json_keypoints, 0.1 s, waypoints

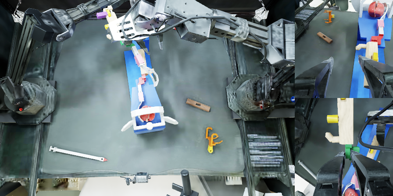R 114 40 311, 25 44 -86, 44 -85 -30, 8. L 153 -54 174, -85 -37 -39, -37 93 -8, 44. Camera -198 -18 812, 25 -1 -97, -2 -100 1
{"right": {"points": [83.6, -13.1, 414.3, 107.6, 51.4, 315.0, 119.7, 27.9, 306.6]}, "left": {"points": [254.8, -10.0, 220.4, 141.6, -24.1, 171.2, 165.1, -83.5, 176.1]}}

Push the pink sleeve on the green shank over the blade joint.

{"right": {"points": [61.4, 24.1, 328.7, 98.5, 63.3, 221.1, 109.3, 46.4, 220.5]}, "left": {"points": [264.6, -4.3, 225.0, 150.9, -22.4, 178.4, 176.0, -81.5, 184.7]}}
